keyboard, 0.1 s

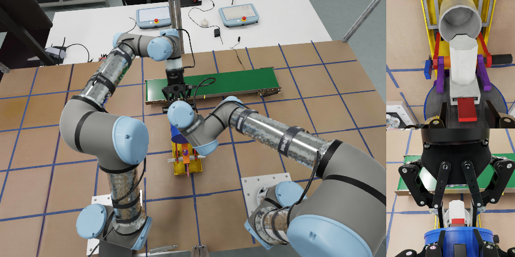R -78 755 458, -7 82 57, 99 0 12, 34. L -83 800 497, 8 83 -56, 99 -1 13, 46. Camera 1019, -2 91 42, 100 2 0

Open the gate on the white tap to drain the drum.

R> x1 L> x4
